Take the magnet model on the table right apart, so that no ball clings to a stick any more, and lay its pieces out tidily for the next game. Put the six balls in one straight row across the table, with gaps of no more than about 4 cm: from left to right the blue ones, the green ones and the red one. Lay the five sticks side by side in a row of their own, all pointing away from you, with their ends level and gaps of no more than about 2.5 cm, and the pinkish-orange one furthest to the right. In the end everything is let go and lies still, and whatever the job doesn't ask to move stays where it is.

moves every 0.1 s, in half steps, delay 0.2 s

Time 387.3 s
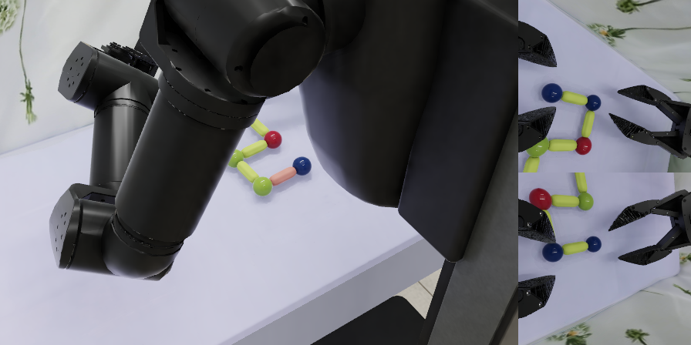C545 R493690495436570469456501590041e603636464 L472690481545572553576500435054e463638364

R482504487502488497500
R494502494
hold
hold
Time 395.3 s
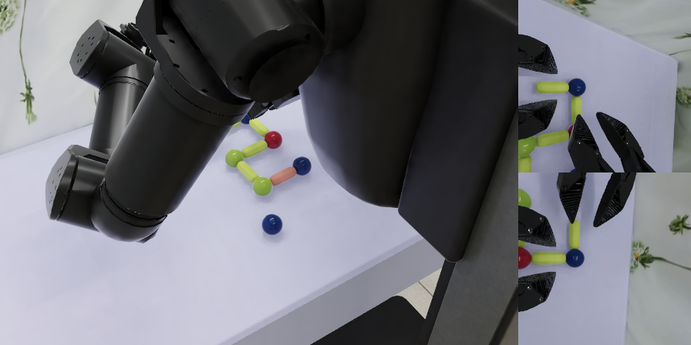C545 R500691484466581548582500558034e593645422 L482691486557572539557500418034e460635376

R498502496
R498502496
R498502496
R498502496
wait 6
R498514503 L505514503
R496528507 L510528506
R497544510e524502539 L511546504
R497552510e529502546 L507558504
R502546508 L503550499
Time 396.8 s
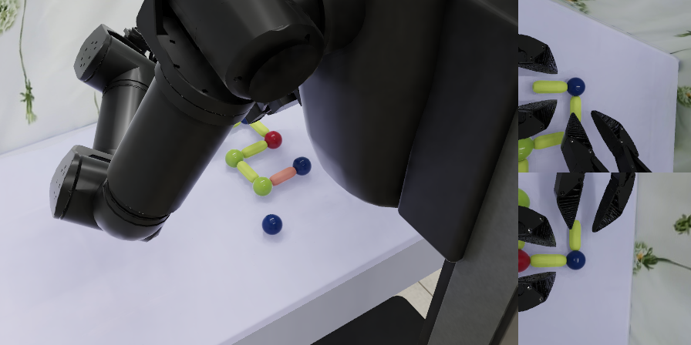C545 R498694484465581548582501557034e594645423 L484694487557572539557500418034e461636377

R500530500 L501534498
R500514500500498500483e517498530 L497516501501498503482
R502506504501498498483e519498539 L497508501501498503482
R505502507504498498478 L500502500500500500478
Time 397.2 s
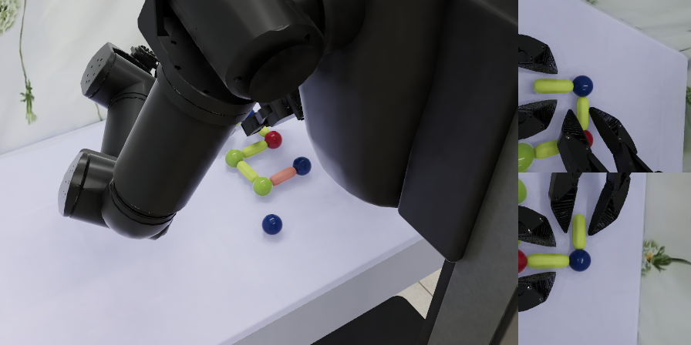C545 R498702485466581548582501557032e597645429 L484702487557572539557500418032e462637378

R499498502502500501486 L499502497500500500487
R500500500500500500492 L496502495500500500492
R502500501500500500492e513496530 L492500493500500500492
R502500501500500500492e515496538 L482500487500498500492
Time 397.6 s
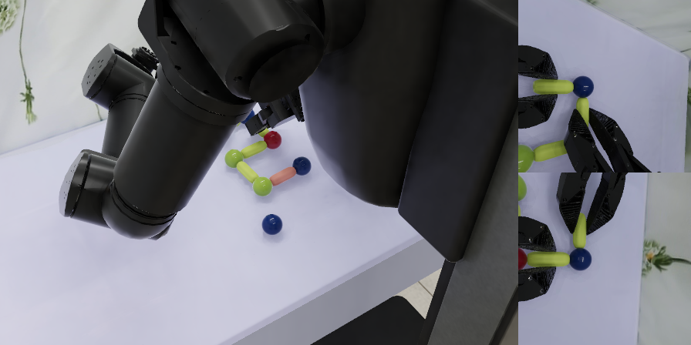C545 R498702485466581548582500558017e599645434 L484702487557572540557500418017e463637378

R502500504 L471500481
R502500504 L470500480
R502500504 L473500482
R502500504e507496520 L486500492
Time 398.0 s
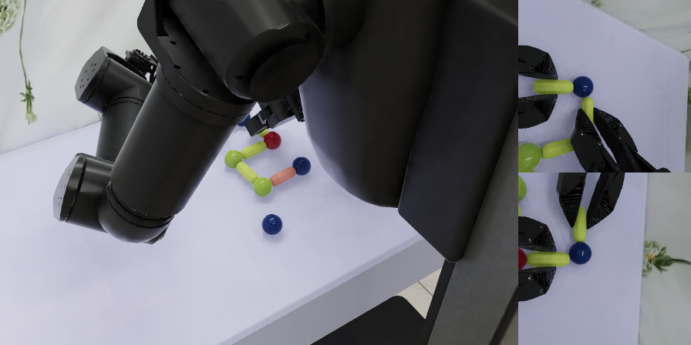C545 R498702485466581548582501558017e601644438 L482702485557572540557500418017e462637376

Re505496519 L491502495
L497502498
L497502498
L497500498
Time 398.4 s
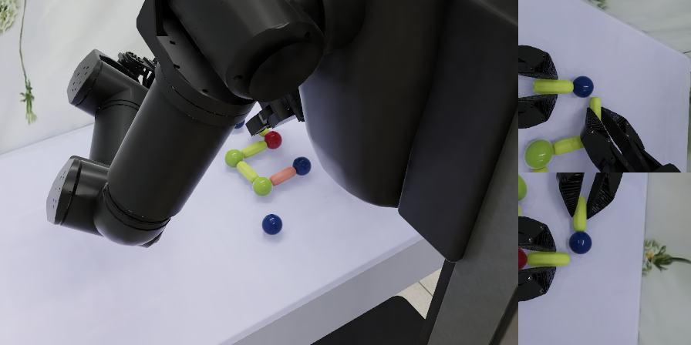C545 R498702485466581548582500558017e602644440 L480702483557572540557500418017e461636375

L497500498
L497502498
L495502497
L495502497
L495502497
L495502497
L495502497
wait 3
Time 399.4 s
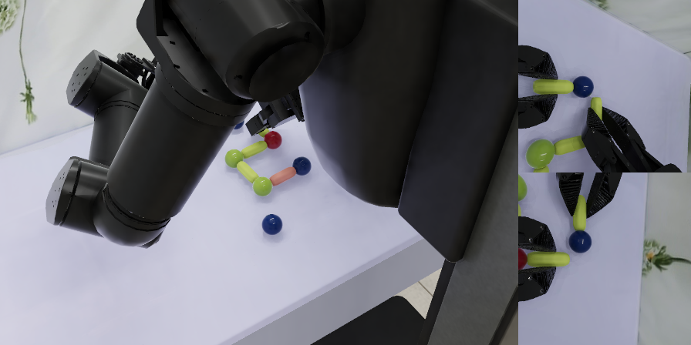C545 R498702485466581548582500558017e602644440 L479702483557572540558500418017e461636375

hold
R500498500500500500514
R500498500500500500513
R500476500500500500511
R500456500e500496521
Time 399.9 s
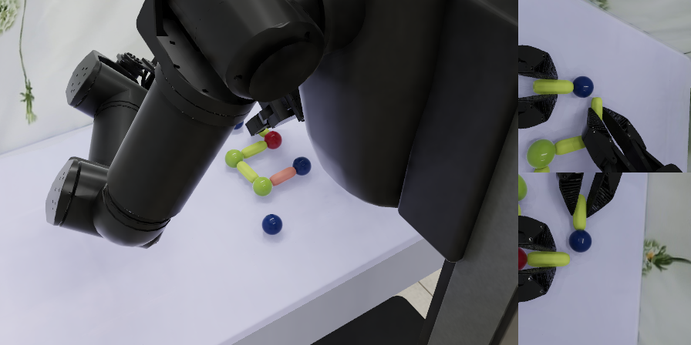C545 R498702485466581548582500558022e602644440 L479702483557572540558500418017e460636375

R494442503501496503500e500494528
R493442505502490501500
R485464505502470504509
R478484510506452506509
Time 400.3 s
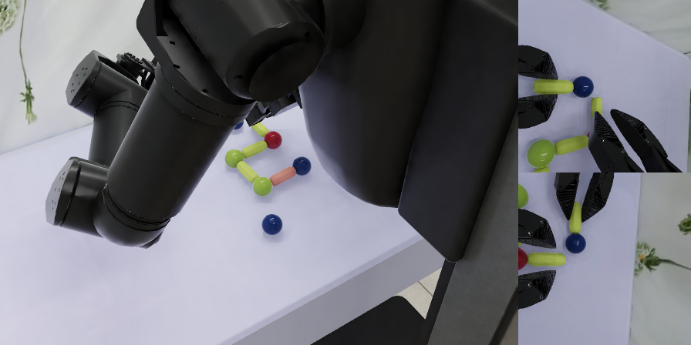C545 R498694485465581547580500560029e603643445 L479702483557572540558500418017e460636374

R478498518507430504512
R469496514508414507508
R473494526509420508510
R487498515505446503507
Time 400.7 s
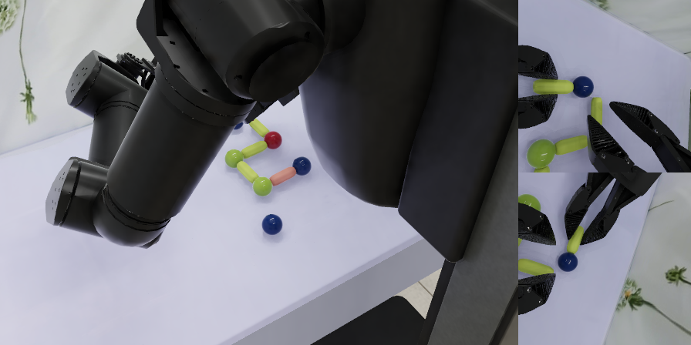C545 R493691485445578529549502587040e608636460 L479702483557572540558500418017e460636374

R488500514505448503505
R487500502501458503500
R491510516503452502506
R477516503501436507505
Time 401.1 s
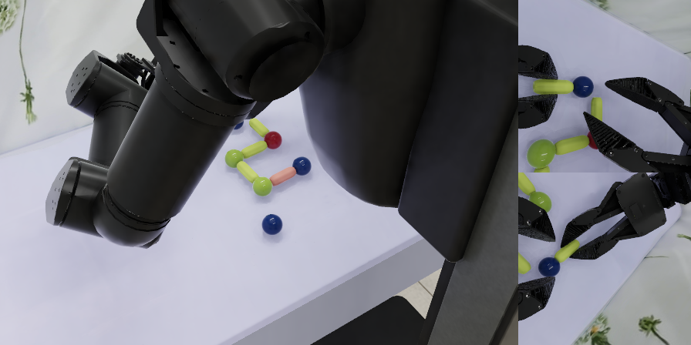C545 R489690487434575505508501600047e611624478 L479702483557572540558500418017e460636374

R491532516503450502500
R499544513501472498500
R497542501498488499500e480516491
R499542497e487522483
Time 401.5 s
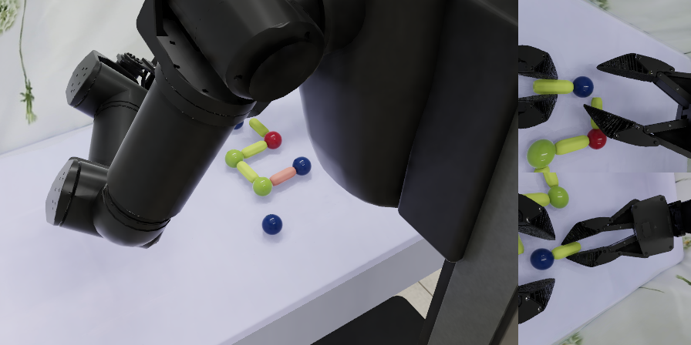C545 R486694488433572482473500596052e608618485 L479702483557572540558500418017e460636374

R499532493
R499526493
R499514493500498500483
R500508491498498499483
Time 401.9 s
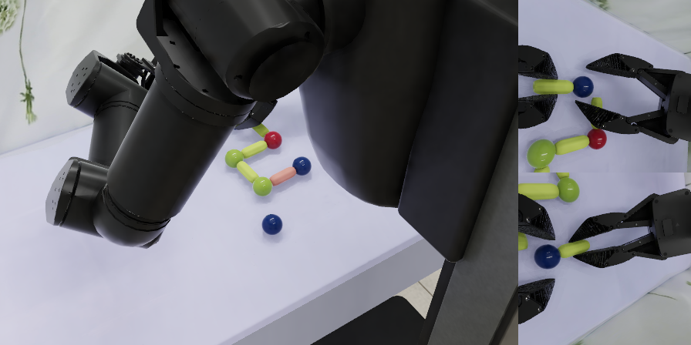C545 R485700489434572480470500596052e605620484 L479702483557572540558500418018e460636374

R499502493498500499486
R499502495498500499495
R498500496
R498500496
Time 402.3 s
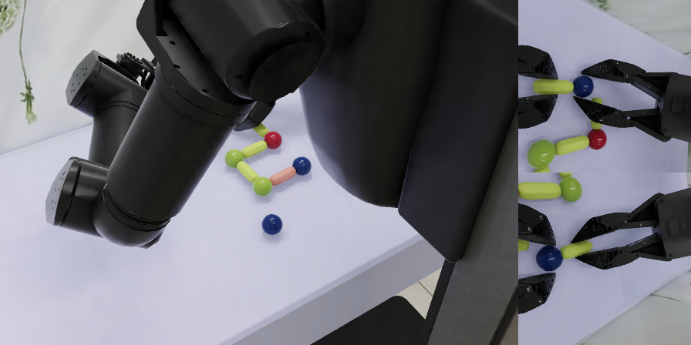C545 R486702489435573480470500595036e605620484 L479702483556572540558500418018e460636374

R498500496
R498500496499500502487
R499500497499500502487
R503494499500500500490 L498494499
R506490501500500500490 L497488498
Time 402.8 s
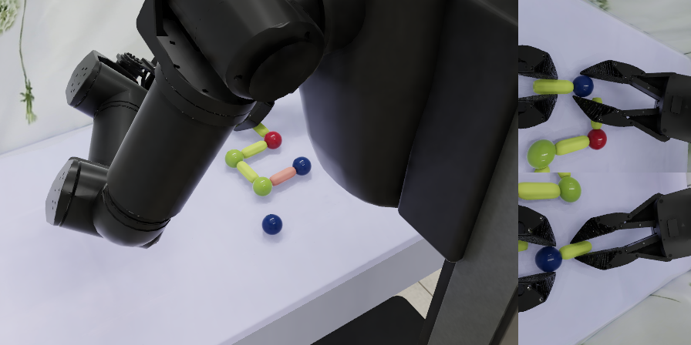C545 R485702489434573479470500595034e605620484 L479702483556572540558500418018e460636374

R509466508500500500490 L490464494
R515448513 L483444490
R515448518 L481444494
R510456510 L489454496
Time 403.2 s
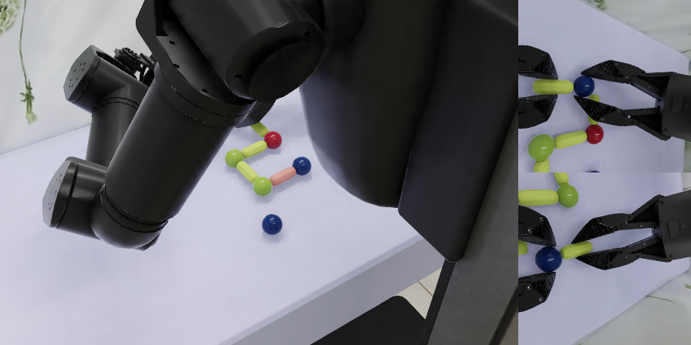C545 R487698488435573479470501595034e606619484 L478698482557572539557499418018e459636373

R503474502 L495476497
R501490503 L496490500
hold
hold
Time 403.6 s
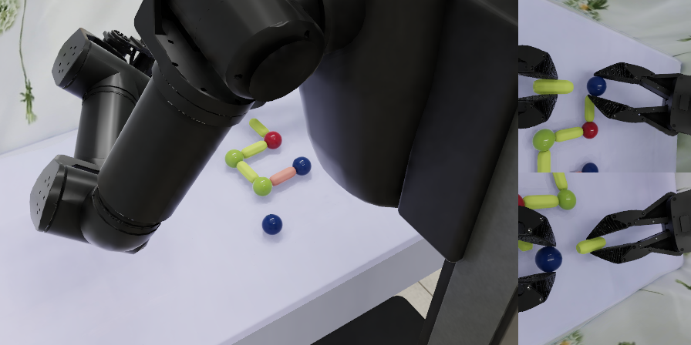C545 R488691491434573479470500595034e609616486 L476691481556572540558500418018e457635371

hold
R508500482500494500490 L498500503500490500490
R515498465500488500490 L496500507500482500490
R533500422500476500490 L495500513500460500490
R547502389499466502490 L491498520500440500490
R562506358497456501490 L497496521501428498490
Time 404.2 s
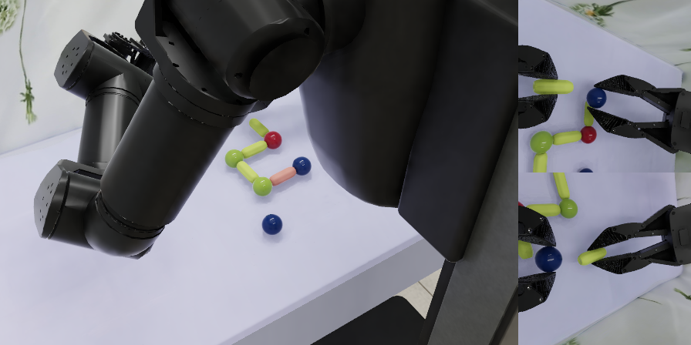C545 R490690486436572476464500593034e611615486 L474691482551573546567500425017e461636369

R567508350498454499490 L496494523501422498490
R568504345498454499490e529508482 L501494523502420497490
R566502344497452501490e521514480 L500494525504420498490
R561508357497456501490 L500494525503420495490e624510536
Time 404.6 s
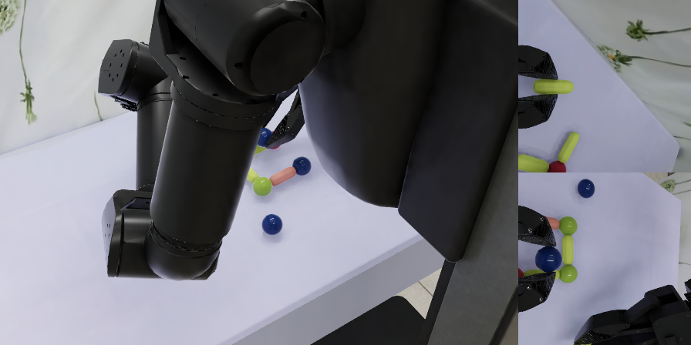C545 R502690459445572457438499579034e617614485 L470691486520574565595501470017e478643367

R557516371497462501490 L498496524503420495490e560500532
R540526410498474499490 L488502521501424498490
R525534440498484499490 L484512516498418499490
R509538475498494499490 L486528513498430499490
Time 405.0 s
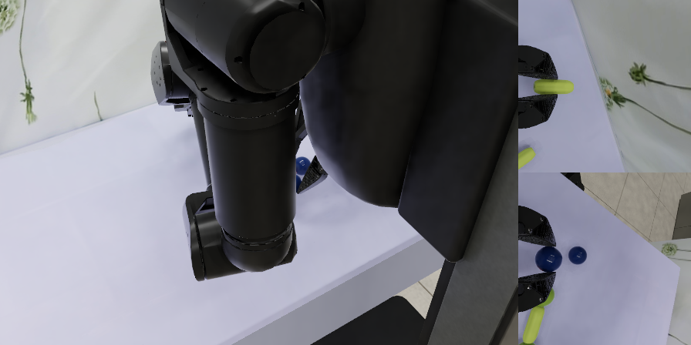C545 R513692433459571443418499558034e619616482 L469691491487572568598500519017e497646372

R506542490 L491544504497442498490e490498517
R502534497 L500556496495466497490
R500524496 L505554496496492500490
R500512496500500500522 L499532502
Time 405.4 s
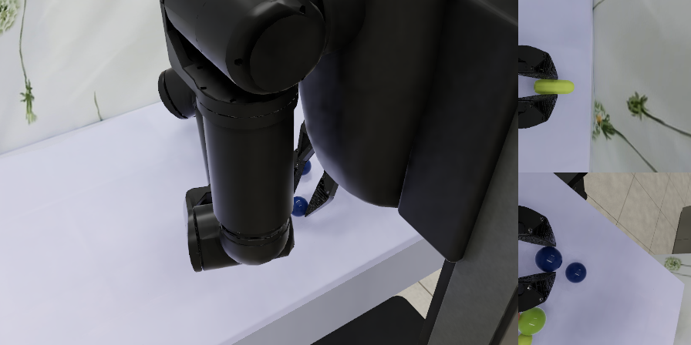C545 R515699429462571441416500554034e618619481 L467696493464572560585499552017e497645374

R500506496499500502522 L502522501e463498497
R500502496499500502518 L499510502500500500514e454498497
R501504498500500500507 L495504501498502503509
L500498504499502502507
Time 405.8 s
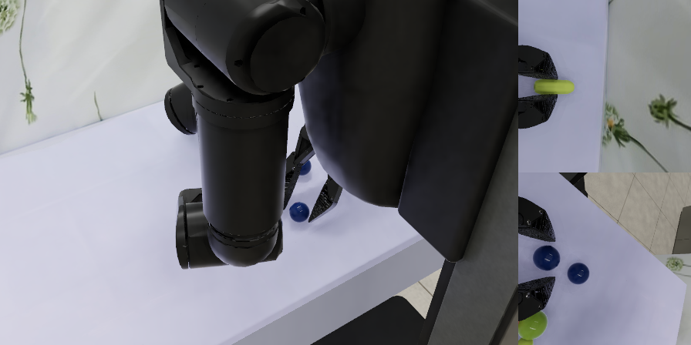C545 R515701428462571440416500554050e617619480 L467702493463573558584499554018e493645374

hold
hold
hold
hold
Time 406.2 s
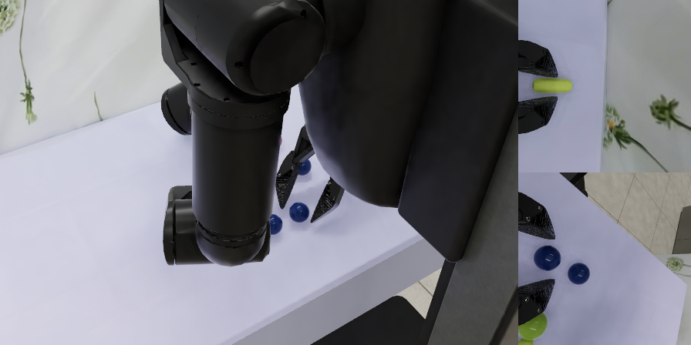C545 R515702428462571440416500554054e617619480 L467703493463573558584500554025e490645374

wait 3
R500478500 L500476500
R500454500 L500452500
R498438508 L499434502504502500500
R499438518502502501500 L503432499504506500500e464496495
R505464556502508501500 L524460474502526501500e430492462
R509484586502514501500 L537484459501546503500
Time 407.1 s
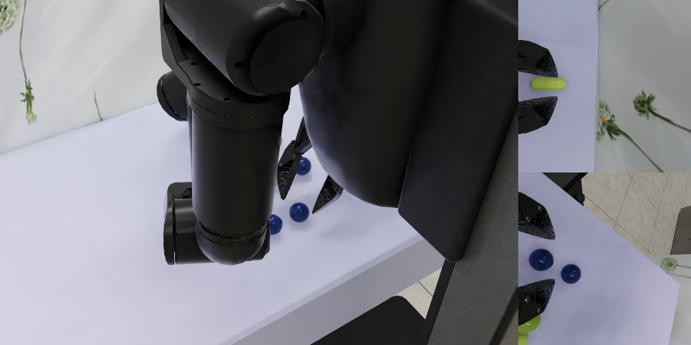C545 R515694428462571441416501554054e619617482 L468694492465573559585500552025e488645373

R515502624504520498500 L561500433499568502500
R513498634504522498500 L576502419499580502500
R512500608504518498500 L578502408500584504506
R508498571503510499500e516492496 L579502409500586504506
